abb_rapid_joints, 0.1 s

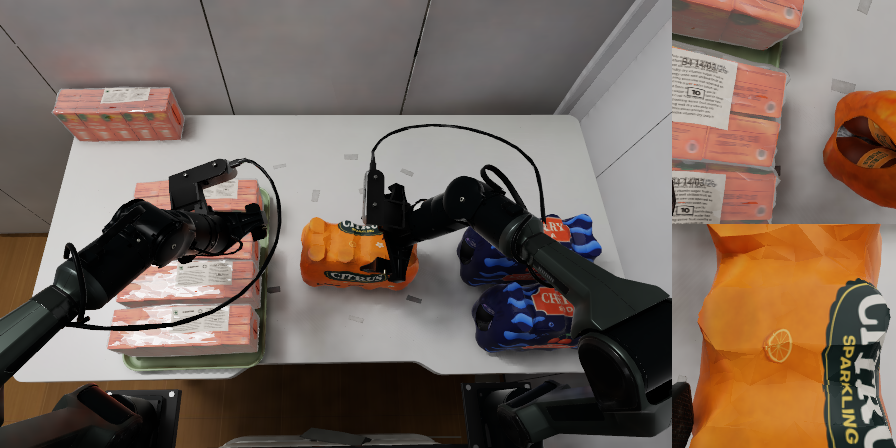R joints 22 95 -56 39 47 -88, 274 -78 159, 5 55 -83, 100 -7 2, 88. L joints -31 77 -52 2 43 -47, 276 147 199, 37 -21 -91, 19 -94 29, 100. Camera 2 -2 862, 40 -3 -92, -1 -100 2
T_ROB_R: MoveAbsJ [22.0,94.5,-56.4,38.8,47.1,-87.6], vmax, fine, tool0;
T_ROB_R: g_MoveTo 88.2;
T_ROB_L: MoveAbsJ [-30.8,77.4,-51.9,1.9,43.2,-46.6], vmax, fine, tool0;
T_ROB_L: g_MoveTo 99.8;

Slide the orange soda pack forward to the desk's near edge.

T_ROB_R: MoveAbsJ [25.8,87.5,-45.8,39.0,47.8,-86.8], vmax, fine, tool0;
T_ROB_R: g_MoveTo 53.1;
T_ROB_L: g_MoveTo 99.5;
